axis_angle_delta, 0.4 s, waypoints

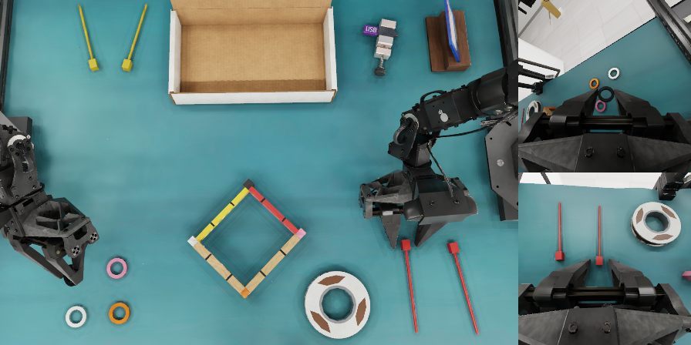R -118 -227 16, -74 -4 -67, -5 100 -1, 34. L -160 285 70, -77 -14 -62, 22 86 -47, 31. Camera -166 4 766, 21 0 -98, -2 -100 0

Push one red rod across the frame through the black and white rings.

right position: 0.0 0.0 0.0; rotation: 0.37 -0.18 0.91 0.1; gripper: 3.4
left position: 1.1 -3.7 2.5; rotation: -0.92 -0.37 0.11 27.7; gripper: 0.0
